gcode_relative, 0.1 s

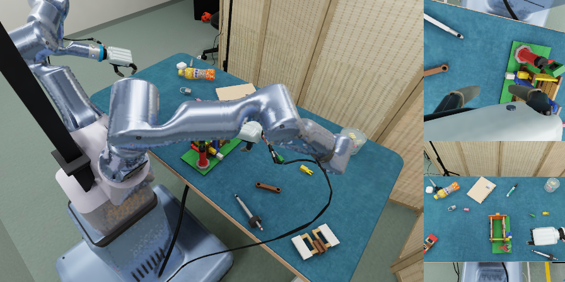R 300 -220 199, -4 21 -98, -21 95 21, 38, tips -6 67 134, -4 127 142, -12 86 85, -30 85 81, -49 91 78. L 341 481 142, 11 13 -98, 89 -46 4, 34, tips -8 67 135, -6 123 142, 5 86 86, 23 87 81, 41 93 79. Camera -130 -521 780, 49 47 -73, 68 -73 0

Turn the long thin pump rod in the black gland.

T1 G91 G1 X-4.1 Y12.3 Z0.5 A-1.0 B-0.7 C3.8 S39.4
T2 G91 G1 X0.0 Y0.0 Z0.0 A0.0 B0.0 C0.0 S32.4
